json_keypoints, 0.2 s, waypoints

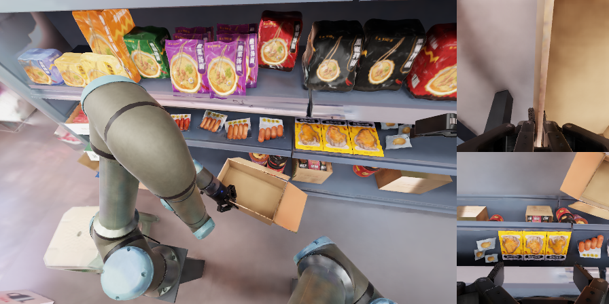R 368 -363 418, 46 0 -89, 0 100 0, 88. L 288 77 -69, -13 -53 -84, 96 -29 4, 7. Camera 71 0 761, 51 16 -85, 17 -98 -9
{"right": {"points": [313.0, -363.4, 524.0, 368.5, -417.2, 417.7, 368.3, -309.6, 417.5]}, "left": {"points": [303.4, 140.4, 31.0, 301.0, 72.7, -68.9, 275.3, 80.3, -69.9]}}

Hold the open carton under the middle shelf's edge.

{"left": {"points": [306.5, 134.7, 28.3, 302.3, 68.3, -72.0, 283.0, 74.0, -72.9]}}
